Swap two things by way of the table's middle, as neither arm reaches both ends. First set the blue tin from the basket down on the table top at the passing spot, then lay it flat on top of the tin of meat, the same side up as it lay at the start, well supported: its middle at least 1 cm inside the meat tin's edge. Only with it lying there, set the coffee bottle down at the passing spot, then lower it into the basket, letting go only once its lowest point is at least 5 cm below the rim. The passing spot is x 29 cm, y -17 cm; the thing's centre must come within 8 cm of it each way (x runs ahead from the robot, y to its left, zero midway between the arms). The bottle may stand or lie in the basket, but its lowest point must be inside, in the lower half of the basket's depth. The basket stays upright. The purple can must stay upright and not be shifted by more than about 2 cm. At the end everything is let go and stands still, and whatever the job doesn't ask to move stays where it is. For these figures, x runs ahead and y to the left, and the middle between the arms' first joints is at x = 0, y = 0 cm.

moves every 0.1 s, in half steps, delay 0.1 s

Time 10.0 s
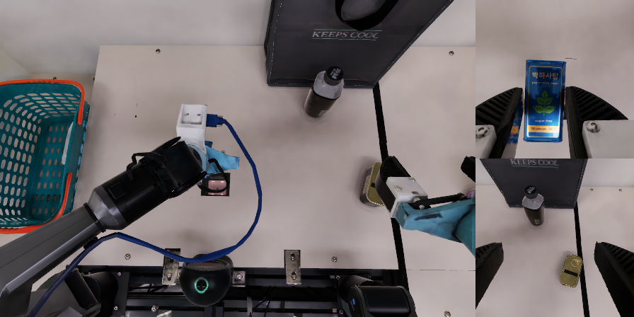C574 R565595277502566575600499498094 L482648294503594533599501489040

L657514495507536496490
L658514494507536496490
L650522494506534497490
L641530494506532497490
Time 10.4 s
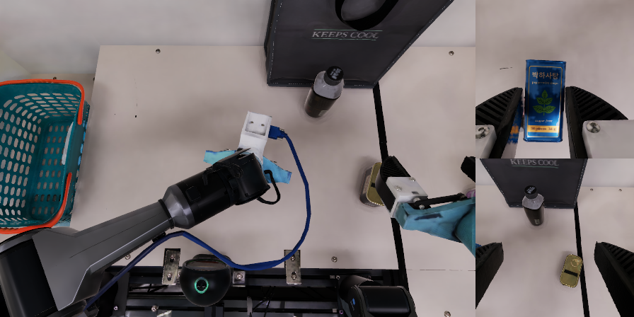C574 R565595277502566575600499498094 L508652292510594533595500469040

L602550495501524499490
L566566497499516501490
L533564504499508501490
L517554508
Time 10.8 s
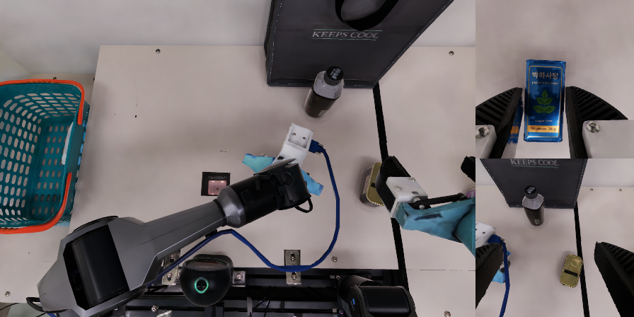C574 R565595277502566575600499498094 L524663290513594530590502457040

L511536508
L506528508
L503514508
L500504508
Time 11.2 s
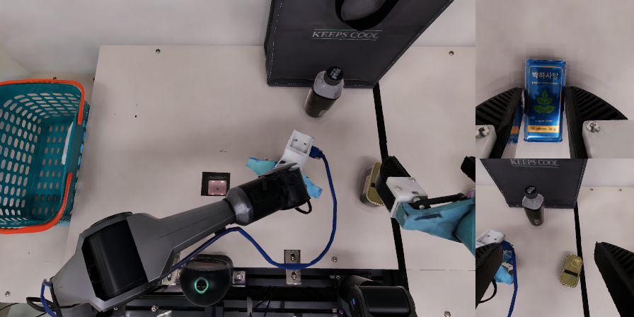C574 R565595277502566575600499498094 L525670290513595529590501455040

L499500510504500498524
L497500509503500500524
L497500509503500500520
L497498509
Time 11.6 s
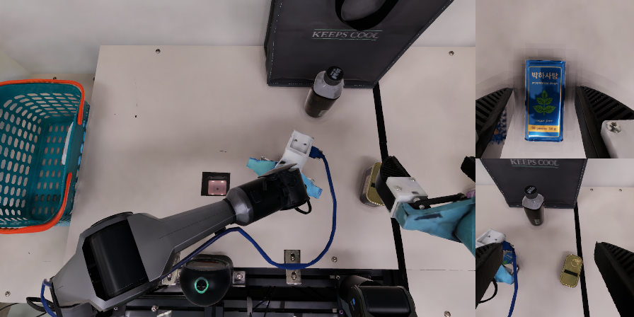C574 R565595277502566575600499498094 L526670290514594530589501455061

L499500507
L497500506
L499500504
hold
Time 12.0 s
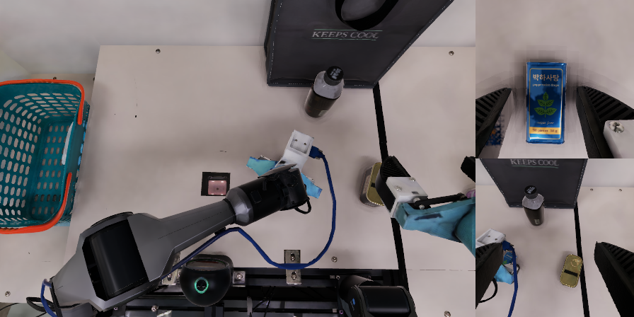C574 R565595277502566575600499498094 L525670291514594531589501455062

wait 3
L500478500
L501458501503500497500
L493420499504500496500
L484386496504502493500
R495510509496502504500 L449376490508510491508
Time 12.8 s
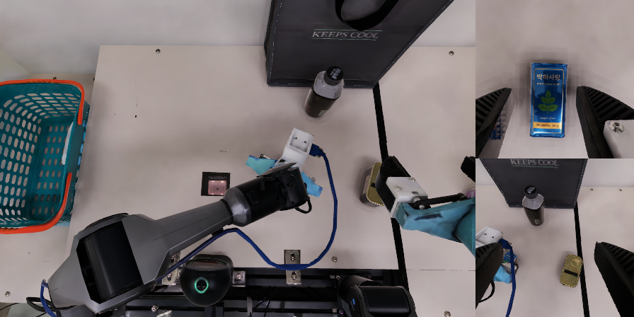C574 R565595277502566575600499498094 L525665291515594532590501456062

R488518516490504507500 L418384482508518491508
R471550539478510517494 L386406474510524493511
R459578557467514523494 L379422473510526493508
R443602565455520526491 L381426471511528491511
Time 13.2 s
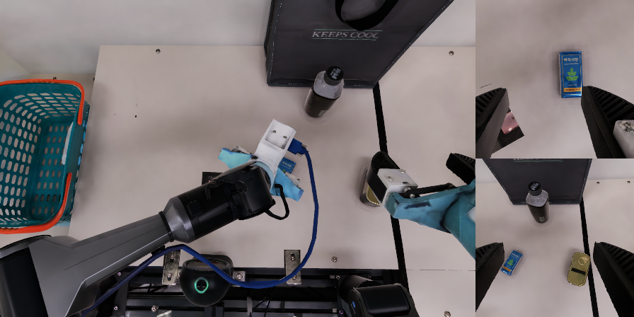C574 R561599280499571571600505496091 L511647288522591535585500447074

R432612568452524526494 L383424471513528490507
R425618561454526522491 L388426473511528488509
R422620550455528518494 L392430471510526490507
R419624536458530509492 L409440474508524491508
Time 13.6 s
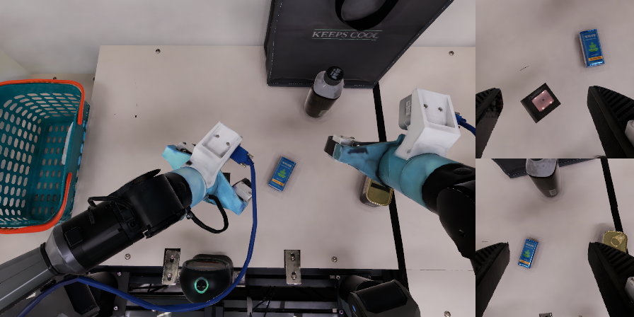C574 R550619290496588547597516480080 L490635285531587537577500436086

R420624523460530504494 L422450475508522494505
R425622509463530498492 L440466476506518497500
R431618500467528494495 L453476477501514499500
R443604493473524491494 L473488482499508499500
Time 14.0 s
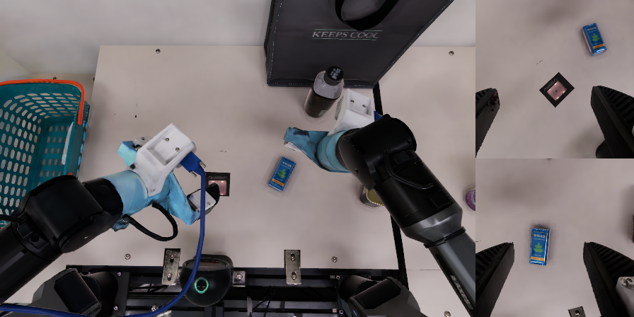C574 R536639293500597525591510461070 L477626283538584539569501428092

R452590490479522491500 L488494486
R463570492484516490500 L497498489
R472556495489514492500 L500500489
R483532500494508494500 L500498489
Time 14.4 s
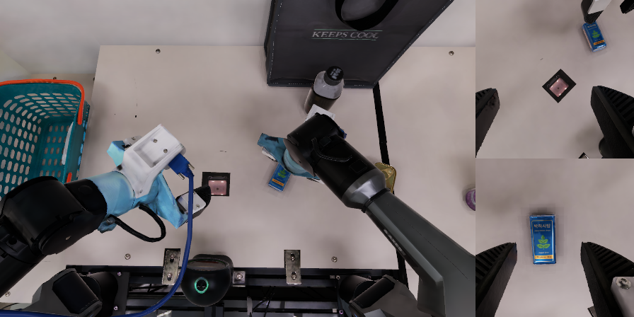C574 R529654290507599511587499450066 L474625282539584538568501427092

R492512506 L500498489
R496500507 L500498492
R497498509 L500498494
R497498509
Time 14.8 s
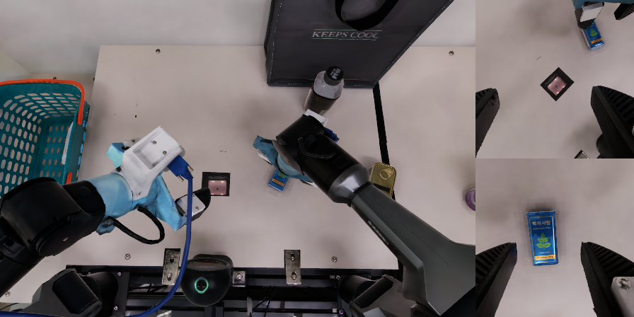C574 R527657290509599508585496447066 L474625281540584537568500427092

R497498509
R497498509
R499500504
hold
